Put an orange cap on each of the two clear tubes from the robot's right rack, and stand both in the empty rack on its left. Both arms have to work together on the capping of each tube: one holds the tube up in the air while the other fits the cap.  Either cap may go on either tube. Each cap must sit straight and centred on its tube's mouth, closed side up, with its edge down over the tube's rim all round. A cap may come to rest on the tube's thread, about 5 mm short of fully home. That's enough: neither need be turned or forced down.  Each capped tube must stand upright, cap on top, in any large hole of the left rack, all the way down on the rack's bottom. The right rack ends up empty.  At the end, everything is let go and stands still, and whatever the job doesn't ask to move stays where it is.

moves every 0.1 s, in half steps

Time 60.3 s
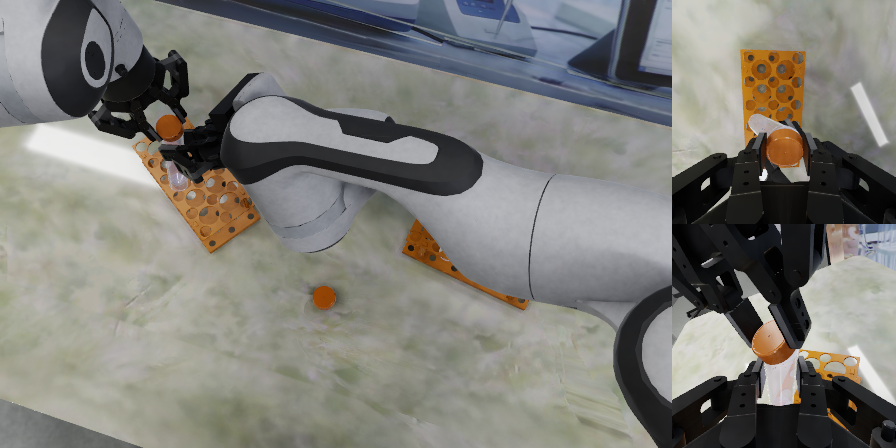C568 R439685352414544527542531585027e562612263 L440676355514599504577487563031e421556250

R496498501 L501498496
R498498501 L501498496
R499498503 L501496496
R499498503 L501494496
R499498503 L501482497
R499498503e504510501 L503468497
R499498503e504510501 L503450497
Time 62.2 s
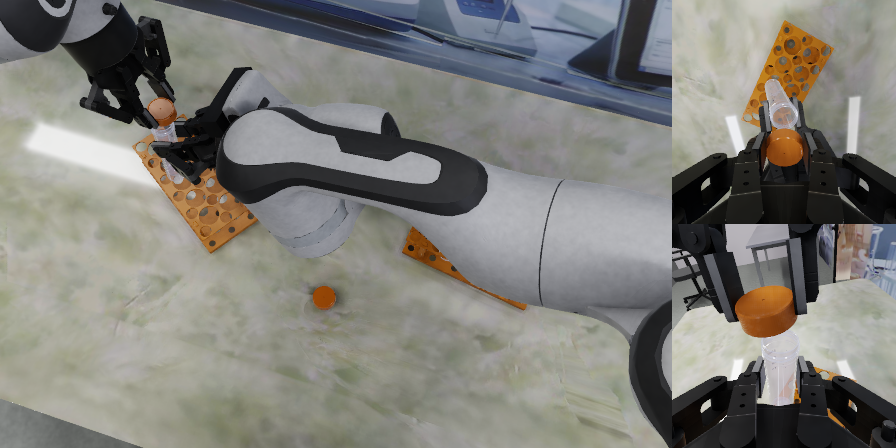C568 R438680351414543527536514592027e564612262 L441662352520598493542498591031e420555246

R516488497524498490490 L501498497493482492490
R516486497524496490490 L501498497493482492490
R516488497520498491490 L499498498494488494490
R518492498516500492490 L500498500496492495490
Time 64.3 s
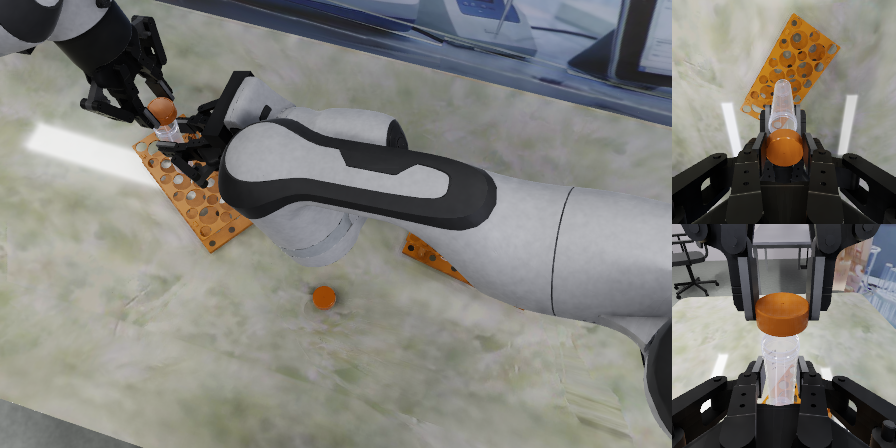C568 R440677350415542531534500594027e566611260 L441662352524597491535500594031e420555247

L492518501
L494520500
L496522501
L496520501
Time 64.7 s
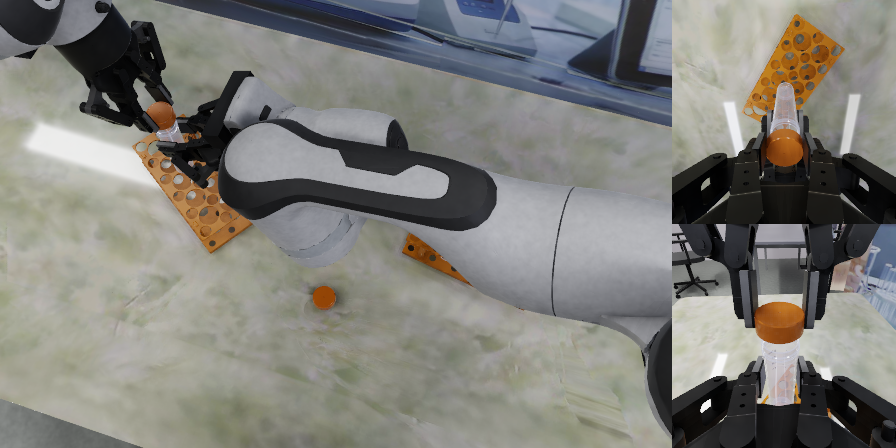C568 R440677350415542531534500594027e566611260 L440664351525596489535501594031e420555248

L499520503
L497518503
L497520505
L497520505505498503490
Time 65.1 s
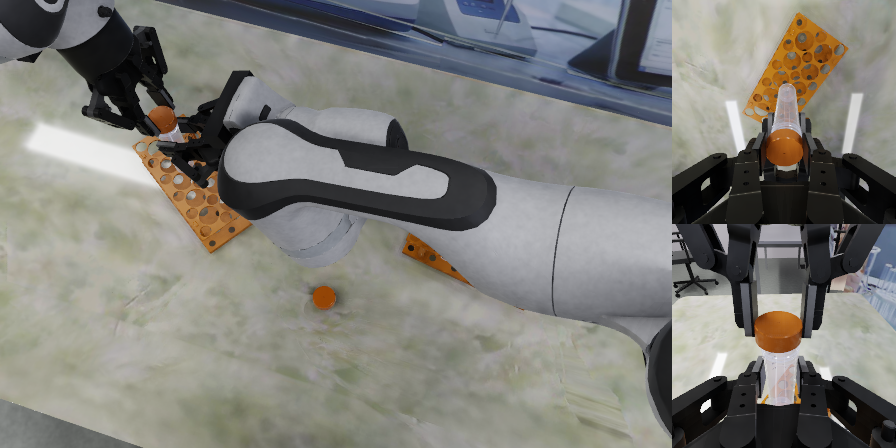C568 R440677350415543531534499594027e566611260 L440666351525596488535502593031e420555249

L497522505505498503490
L497524505507498502490
L497526505507498502490
L499528503507498502490
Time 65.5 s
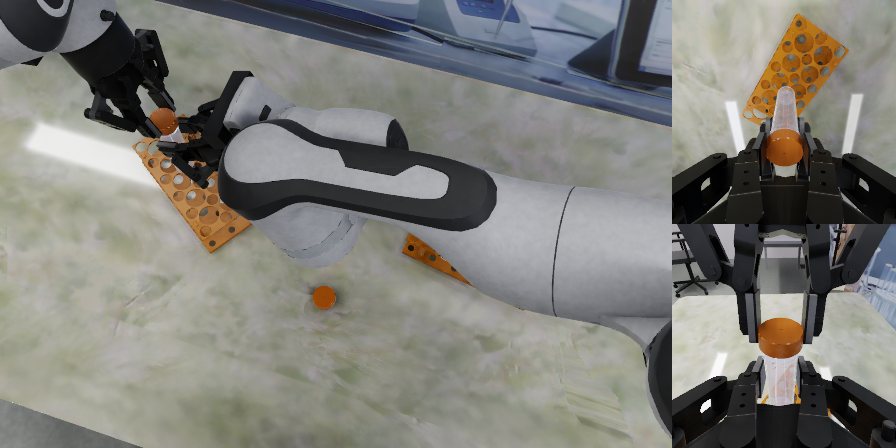C568 R441677350415543531534499594027e566611260 L440668352525596488535502594031e420556250

L499530503505498503490
L499524503505498503490
L499524503507498502490
L499526504507498502490
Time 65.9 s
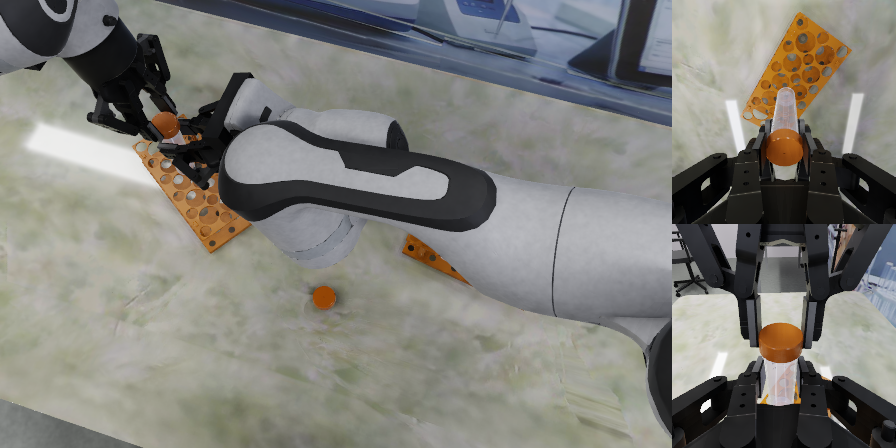C568 R441678350415543531534500594027e566611260 L440670351525596488535502594031e420556251

R499496503 L497526505507498502490
R497496503 L497524505508498504490
R497494503 L497522503506498504490
R497494503 L497522503506498504490
R497494503 L497522503506498504490
R497494503 L497522503506498504490
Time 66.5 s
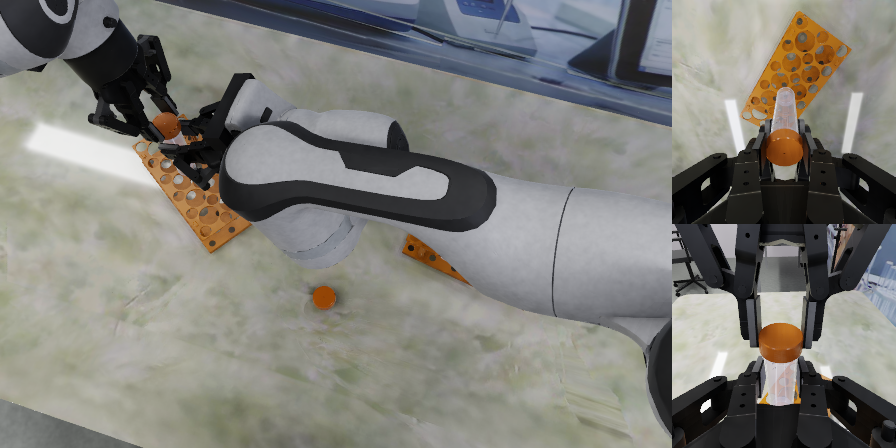C568 R441678350415543531534500594027e566611260 L441670351526596488535502594031e420556251

R497494503 L497522503506498504490
R497492503 L495520504506498504490
R495492504 L495520504506498504490
R494492502 L495520504506498504490
R494492502 L495510504506498504490
R494492502 L495500504506498504490
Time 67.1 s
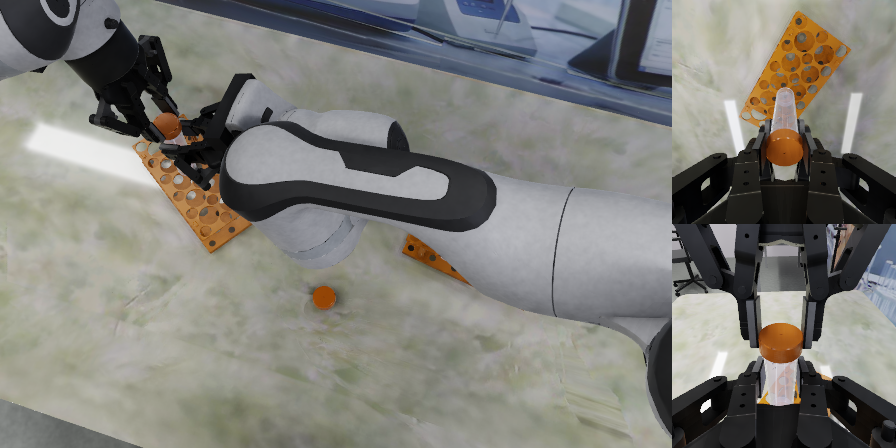C568 R441678350415543531534500594027e566611260 L441670351526596489535502594031e420556251

R494492502 L495500504506498504526
R494492502 L495500504506498504526
R494492502 L495500504506498504526
L494500502505498503519
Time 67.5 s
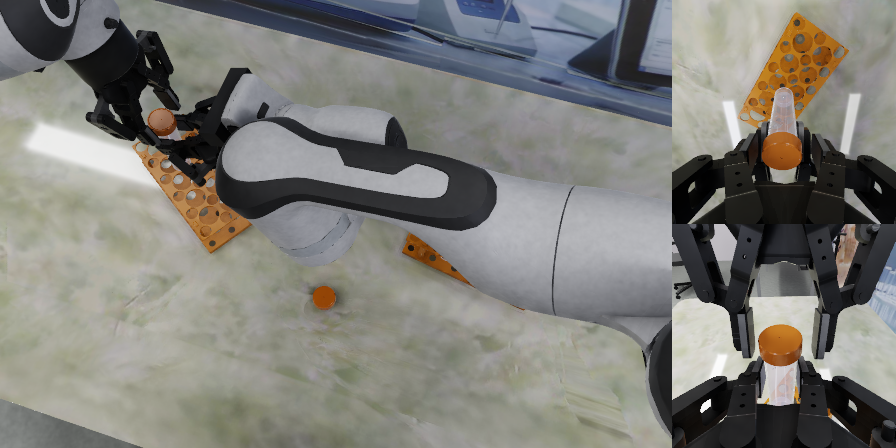C568 R440675350415542531534499594027e566611260 L440670352525596490535501594052e420556251

R504514499 L496500499503498503510
R506520500
R506520498 L497496499
R506518498 L497496499
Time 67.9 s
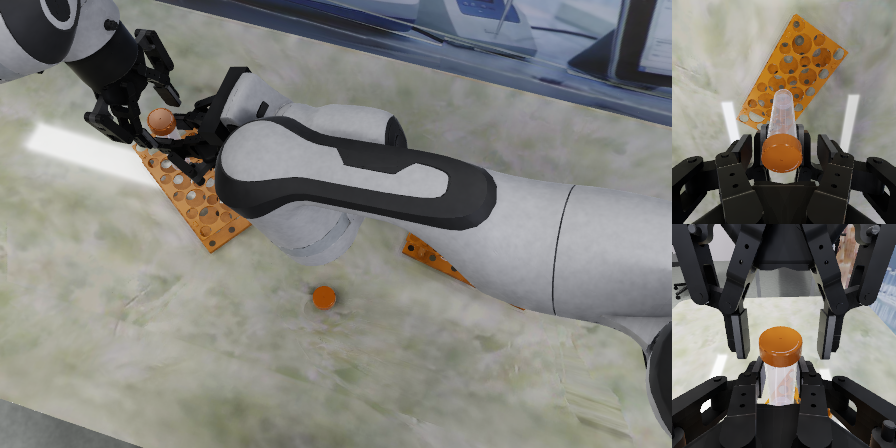C568 R440675350415542531534499594027e566610260 L440671352525596490535500594058e420556251

R506518498 L497496499
R506518498 L497496499
R506518498 L499496498
R504514499 L499496498
R501510497 L499496498
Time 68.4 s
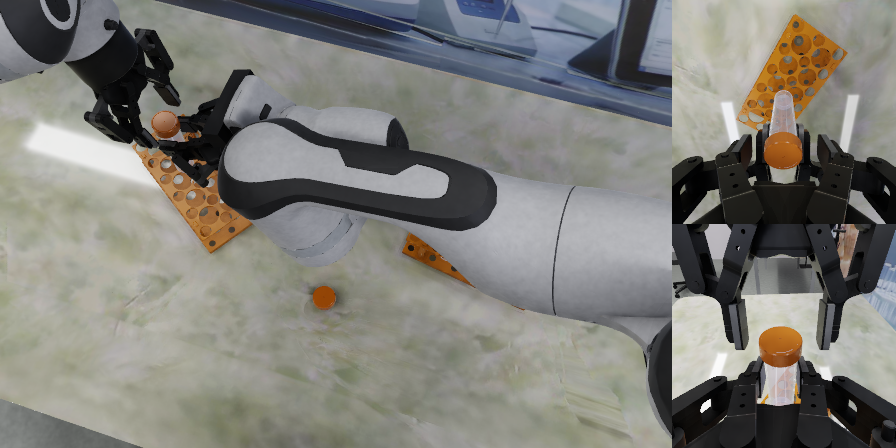C568 R441677350415543531535500594027e566611260 L440671352525596490534500594058e420556251

R497504499 L499494496
L497490497
R497500499 L495468497
L492444501
L487418500
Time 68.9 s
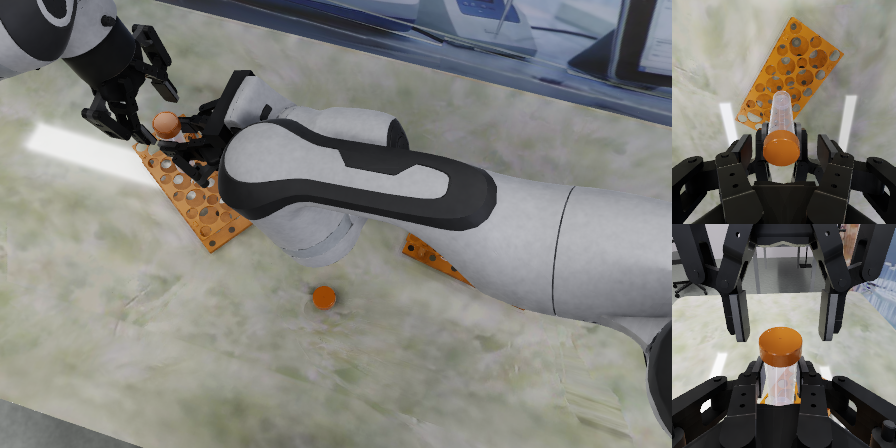C568 R441677350415543531535500594027e566611260 L440668353525596492534499594058e420556250

L485400499
L479410480497500505500
L475428464498498507500
R496502499496502501490 L466456435497498511500
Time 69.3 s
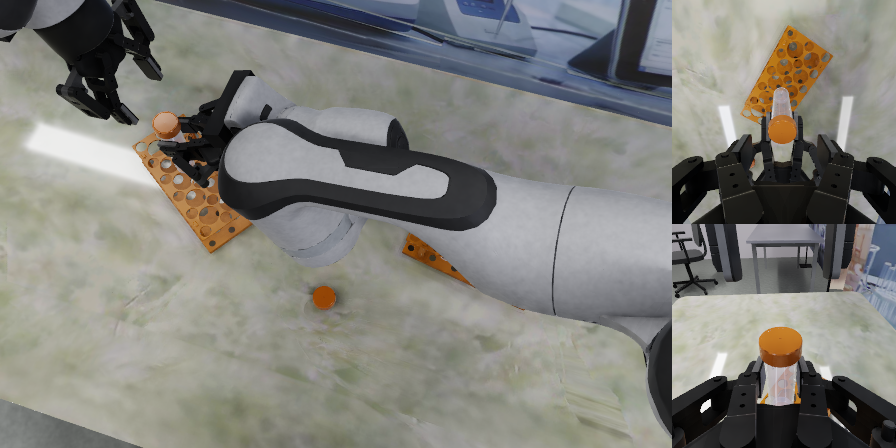C568 R441677350415543531535500594027e566611260 L438658353524597493535498594058e419554245

R496502499492502503490 L459478414498498513500
R496504499491504503490 L453490396499498515500
R496502501492502503490 L462492411499496511500
R497504503487504504490 L462492409502496512500
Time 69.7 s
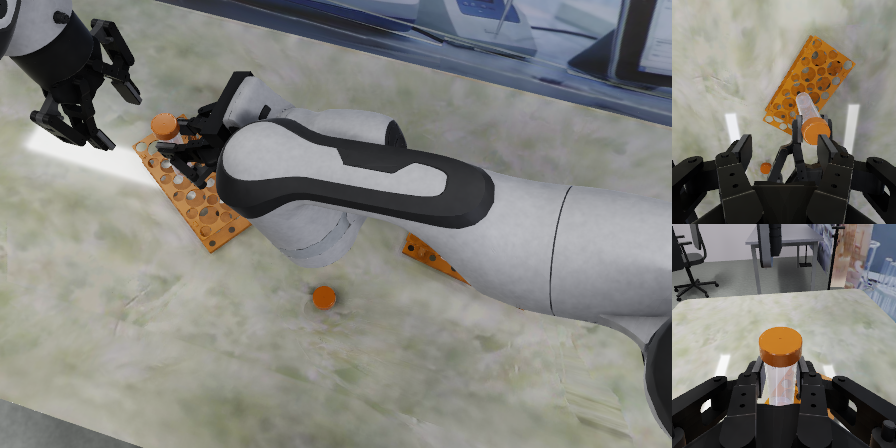C568 R440678350415543531536504593027e565611260 L432657342519598493536500593058e419553234

R495504504479508507490 L457492409504496513500
R495506504473510509490 L453494402506496517500
R495506504477506506490 L460494418504496513500
R495508504477506506490 L460494416507496515500
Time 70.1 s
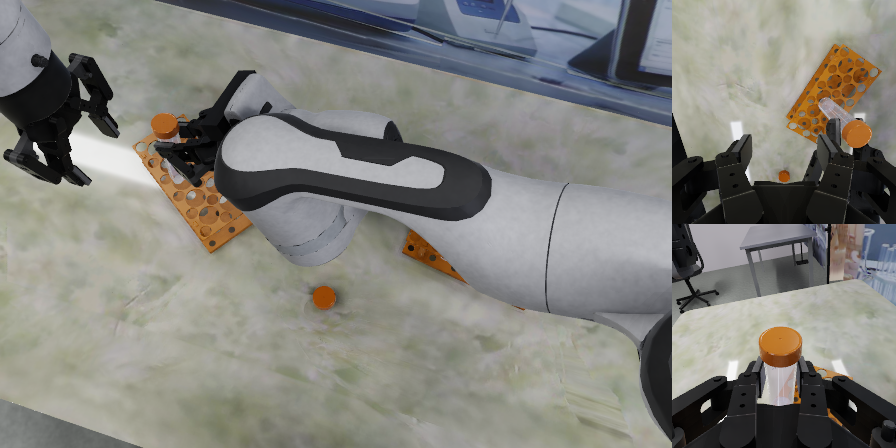C568 R439679350415543530540515590027e565611261 L427657331513599494536501593058e419554222

R495508504475506506490e493500504 L457496415507496515500
R495510504475506506490e493502504 L454496412508496516500
R497508503480504504490 L460496423509496514500
R497512505487502504490 L464494430509496514500
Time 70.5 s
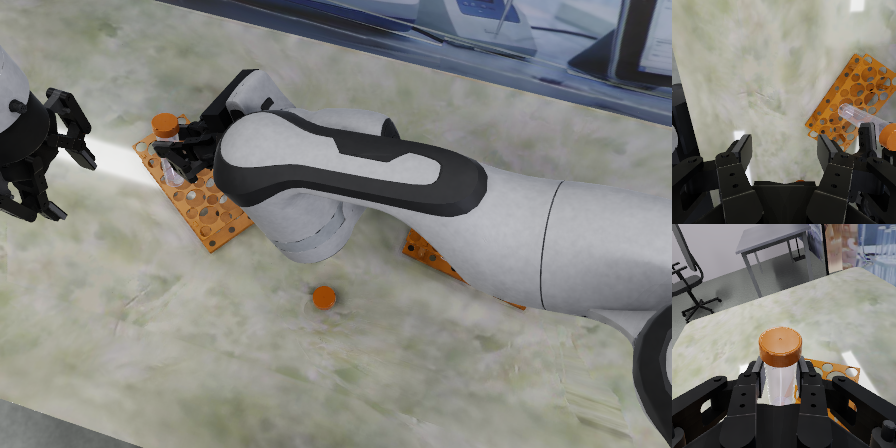C568 R439680350415543529543527586027e564611261 L421657321508600496536501593058e420556210

R500514506492500503490 L469496437508496512500
R500514506494498502490 L471496444506496513500
R498514507 L475496451506496511500
R497510505 L478496459505496509500
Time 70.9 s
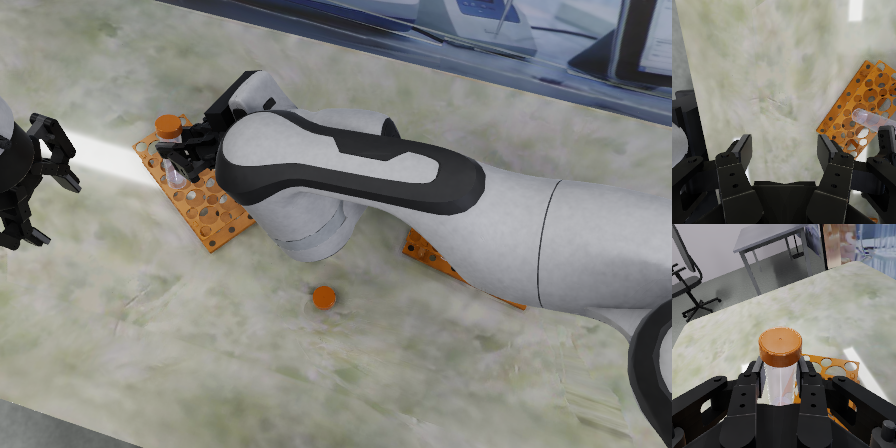C568 R439682351415544529544529585027e563611262 L418657314504600498536500593058e421559201

R496508506 L482496466503496509500
R496508506497498503490 L481496468503496509500
R495508504 L485496473503496508500
R496512506 L485496473503496508500
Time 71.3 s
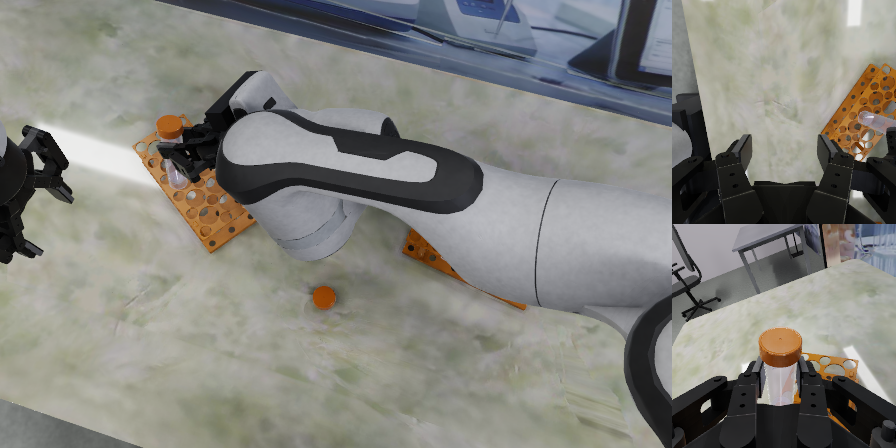C568 R439682351415545529544529585027e563611262 L417657311503600499536499593058e422560197

R496516508 L486496475501496508500
R496514508 L487494479501496508500
R496510506 L488494483500496506500
R495506504 L491494484500496506500
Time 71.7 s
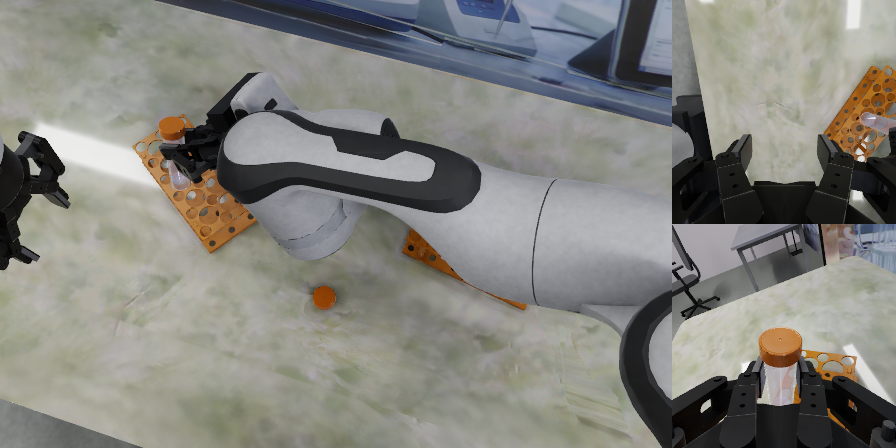C568 R440684352416545529544530585027e562612262 L416657310502600500536499593058e422561194

R493504504 L491494486499496504500
R493504504 L491496486499496504500
R495504504 L492496488499496504500
R495504504 L492496488499496504500
R495504504 L492494488499498504500
R494502502 L494494489499498504500
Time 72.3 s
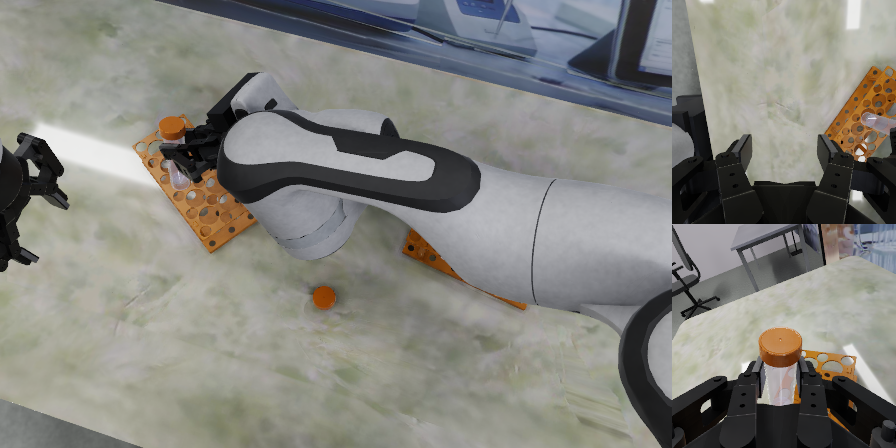C568 R440684352415545528544530585027e562612263 L416657310502600500535499594058e422562194

R494502502 L494494489499498504500
R495502504 L494494489499498504500
R497502503 L494494489499498504500
R497502503 L494494489499498504500
